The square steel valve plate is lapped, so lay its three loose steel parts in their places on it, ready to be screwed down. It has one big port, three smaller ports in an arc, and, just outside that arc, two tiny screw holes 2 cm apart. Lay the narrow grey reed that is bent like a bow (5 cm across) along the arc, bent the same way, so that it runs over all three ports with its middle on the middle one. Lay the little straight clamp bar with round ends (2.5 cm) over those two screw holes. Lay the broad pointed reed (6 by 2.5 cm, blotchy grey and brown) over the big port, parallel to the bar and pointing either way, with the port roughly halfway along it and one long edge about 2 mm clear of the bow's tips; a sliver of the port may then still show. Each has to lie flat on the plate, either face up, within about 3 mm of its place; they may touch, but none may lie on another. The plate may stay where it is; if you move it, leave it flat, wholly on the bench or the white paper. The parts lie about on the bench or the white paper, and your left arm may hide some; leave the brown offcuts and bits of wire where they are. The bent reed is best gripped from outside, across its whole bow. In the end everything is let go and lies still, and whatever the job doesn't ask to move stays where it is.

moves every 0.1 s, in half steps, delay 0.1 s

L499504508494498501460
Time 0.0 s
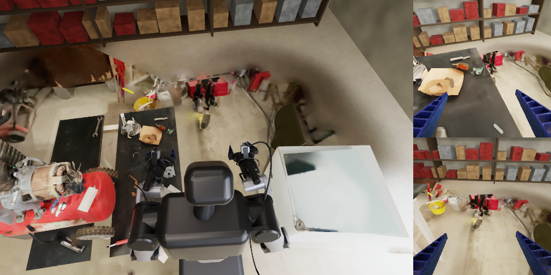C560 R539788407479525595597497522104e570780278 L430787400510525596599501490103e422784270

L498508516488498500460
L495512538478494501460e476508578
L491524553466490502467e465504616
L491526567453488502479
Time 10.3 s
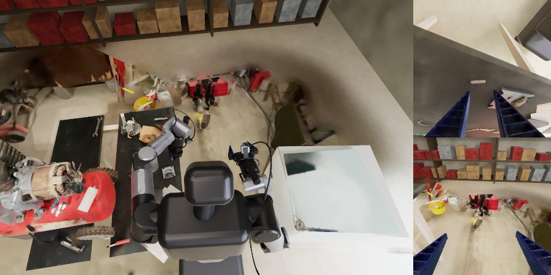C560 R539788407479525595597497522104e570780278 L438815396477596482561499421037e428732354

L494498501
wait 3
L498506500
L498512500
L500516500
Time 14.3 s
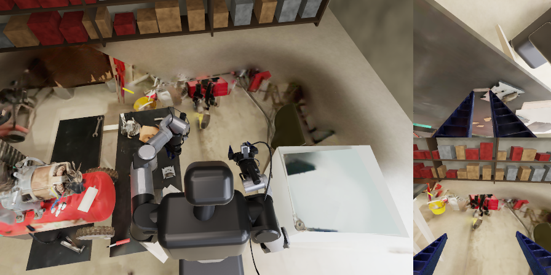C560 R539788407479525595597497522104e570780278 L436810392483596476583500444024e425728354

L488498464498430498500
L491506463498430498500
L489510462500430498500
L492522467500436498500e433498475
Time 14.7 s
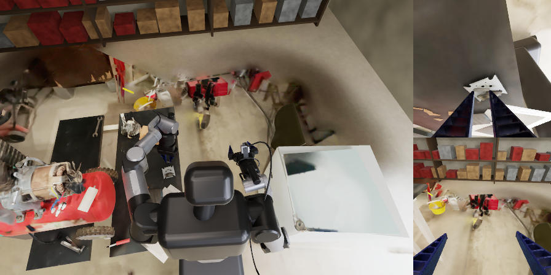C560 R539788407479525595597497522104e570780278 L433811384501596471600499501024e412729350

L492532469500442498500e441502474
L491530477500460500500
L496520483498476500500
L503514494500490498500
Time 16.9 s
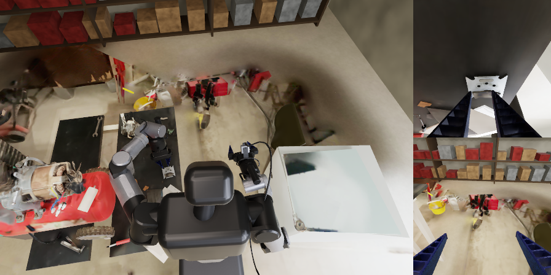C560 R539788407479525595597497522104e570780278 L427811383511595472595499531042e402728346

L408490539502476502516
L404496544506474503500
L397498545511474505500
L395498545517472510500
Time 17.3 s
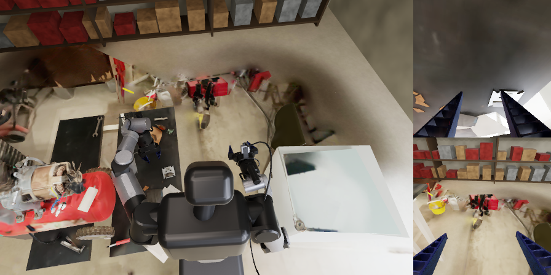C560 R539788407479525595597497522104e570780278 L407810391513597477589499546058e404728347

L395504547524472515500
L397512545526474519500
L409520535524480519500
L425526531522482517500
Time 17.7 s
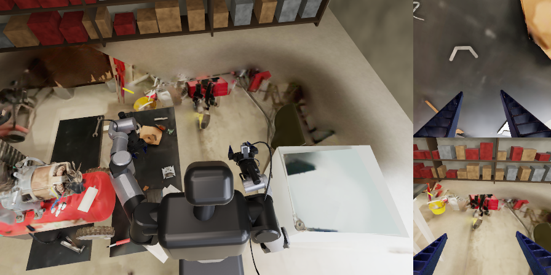C560 R539788407479525595597497522104e570780278 L386812401503600497579499562058e401727345

L449520518515490512500
L473514509509494509500
L487506504505498505500
L496502499
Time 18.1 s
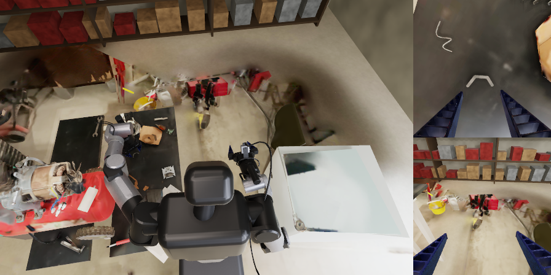C560 R539788407479525595597497522104e570780278 L379815404496600506575499566058e396728342

hold
hold
L502506498
L502512498
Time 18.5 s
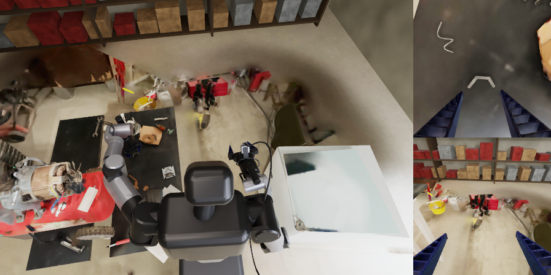C560 R539788407479525595597497522104e570780278 L379815404496600506575499566058e395728341

L501510496
L500510498
L500512500
L500512500
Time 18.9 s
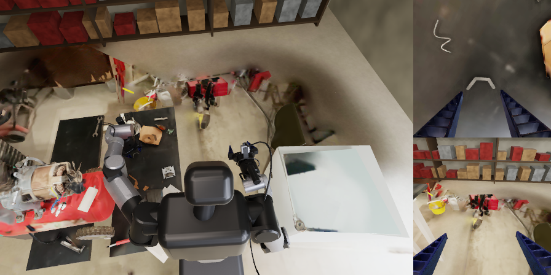C560 R539788407479525595597497522104e570780278 L379817403496600506576499566058e395729341

L498510498
L498508498
L500508500
L500506500
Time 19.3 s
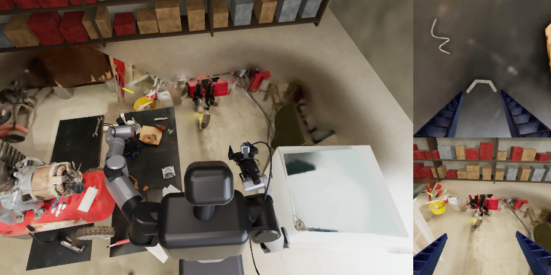C560 R539788407479525595597497522104e570780278 L379819403496600506576499566058e396730342

L500504500
L500500500
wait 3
L500500500500500500494
L500502500500500500494
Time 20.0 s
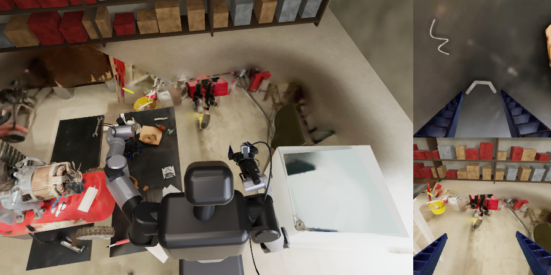C560 R539788407479525595597497522104e570780278 L379819403496600506575499566055e396730342

L500502500500500500488
L500500500500500500488
L502500500500500500492
hold
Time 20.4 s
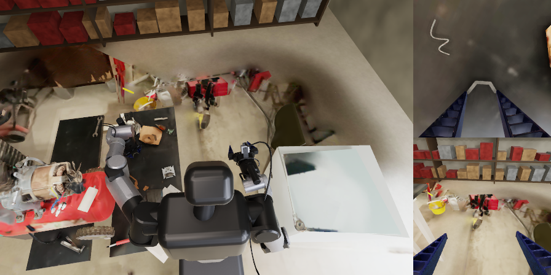C560 R539788407479525595597497522104e570780278 L379819403496600506575499566046e396730342

hold
hold
L500500500500500500506
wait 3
L500486500500500500508
L500472500
L516458500496504498500
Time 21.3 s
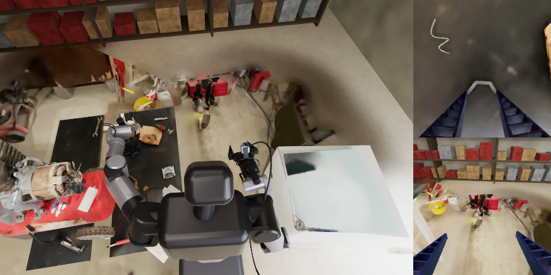C560 R539788407479525595597497522104e570780278 L379816403496600505575500566046e397728342

L533454498493506495500
L561464496487510488500
L582476492484514486500
L601488487480516483500
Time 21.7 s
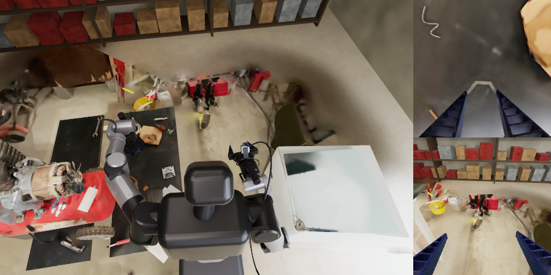C560 R539788407479525595597497522104e570780278 L393810401504600494581500559046e402727346

L607494479478518483500
L607498465479520487500e525508511
L596496456483520490500e481502492
L588500445487524492500
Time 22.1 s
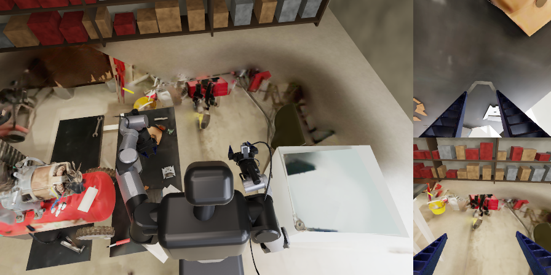C560 R539788407479525595597497522104e570780278 L411809395511598481587500549046e407728348

L583504438491524495500
L571508432496524498500
L567516432500524498500
L554520440500520498500
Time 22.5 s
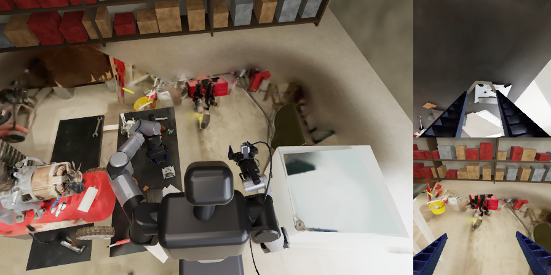C560 R539788407479525595597497522104e570780278 L427811382509597476594499535046e399728344

L541522449502516500500
L522516467502510502500
L515508478500508500500
L505510493
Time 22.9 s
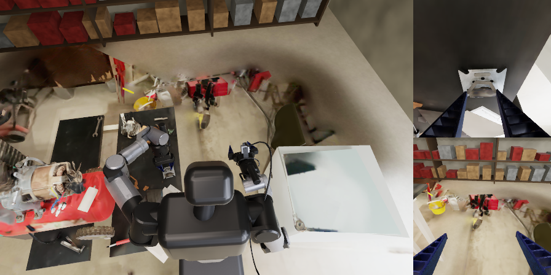C560 R539788407479525595597497522104e570780278 L433815375507597476596499527046e396729342

L500514498
L498510500
L500504500
hold
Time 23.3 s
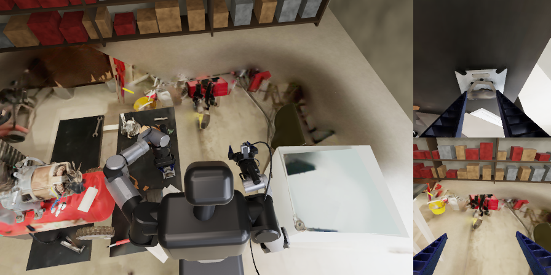C560 R539788407479525595597497522104e570780278 L433816374507597476596499526046e396729341

hold
L498502502
L498502502502498500500
hold
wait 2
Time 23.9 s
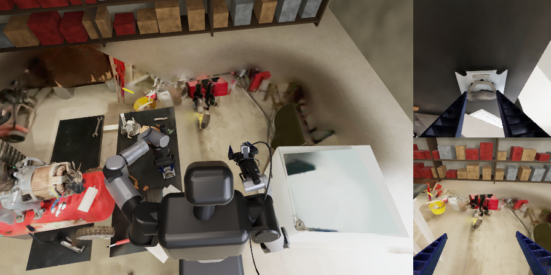C560 R539788407479525595597497522104e570780278 L433816374507597477596499527046e396729341

hold
L500500502500500500514
L500500502500500500507
hold
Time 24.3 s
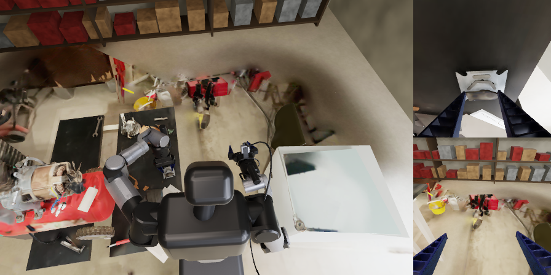C560 R539788407479525595597497522104e570780278 L433816375507597477596499527055e396729341

hold
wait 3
L500494500
L500488498
L500472500
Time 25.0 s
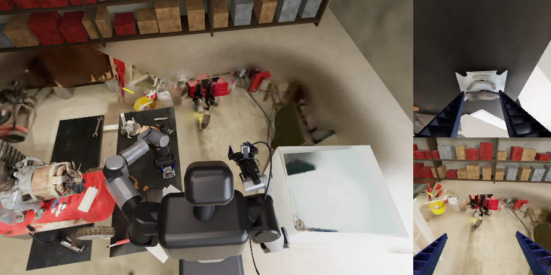C560 R539788407479525595597497522104e570780278 L433816375507597477596499527053e395729341

L500460500
L500454500500500500517
L500454498500500500517
L502464500500500500510
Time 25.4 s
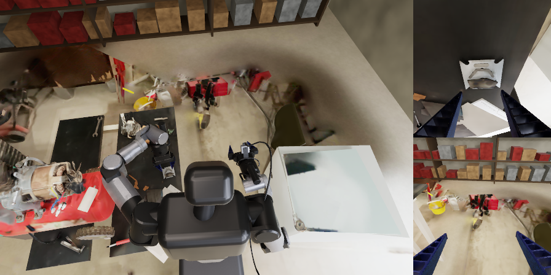C560 R539788407479525595597497522104e570780278 L433807375507597477596499527068e394725341

L502474500
L500488498
L500496498
L500498498
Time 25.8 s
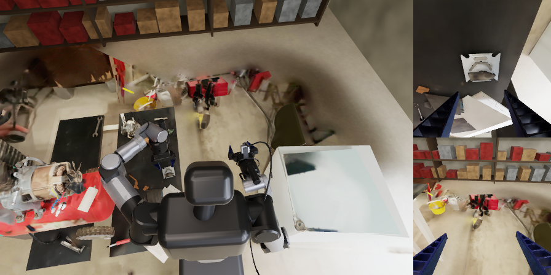C560 R539788407479525595597497522104e570780278 L433804375507597477596499527069e394723341

hold
hold
hold
hold
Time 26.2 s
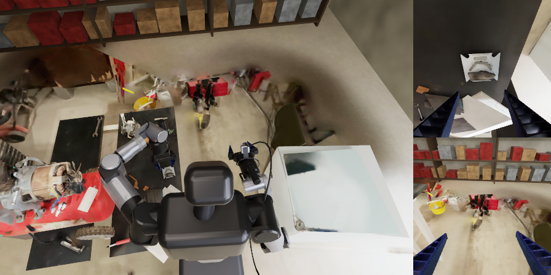C560 R539788407479525595597497522104e570780278 L433804375507597477596499527069e394723341

hold
hold
hold
hold
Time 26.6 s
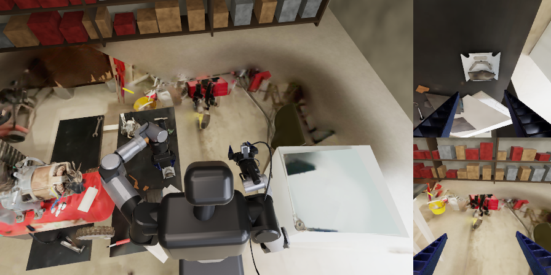C560 R539788407479525595597497522104e570780278 L433804375507597477596499527069e394723341

hold
hold
hold
hold
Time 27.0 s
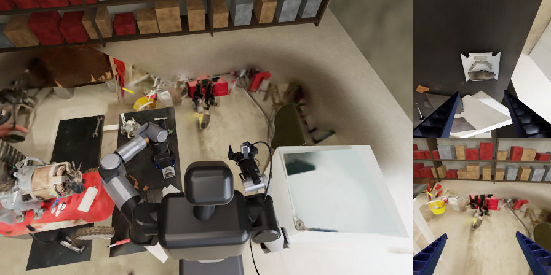C560 R539788407479525595597497522104e570780278 L433804375507597477596499527069e394723341

done
